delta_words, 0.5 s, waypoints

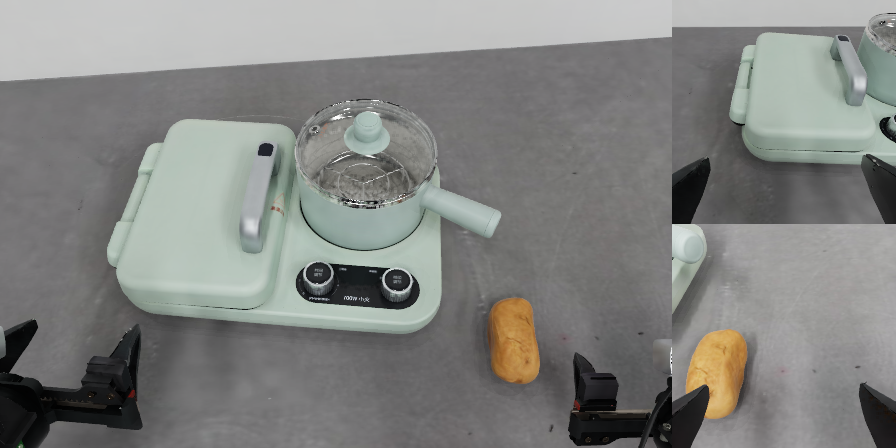R 266 494 204, -3 56 83, 100 3 2, 87. L -210 432 203, 14 43 89, 99 -10 -10, 87. Camera 607, 0 81 59, 100 0 0

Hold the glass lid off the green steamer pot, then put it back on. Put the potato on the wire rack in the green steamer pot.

R left 34 down 1 away 9 tipnear 14 cw 3 L right 71 up 41 away 65 tipnear 5 cw 8 tipleft 4 close 12
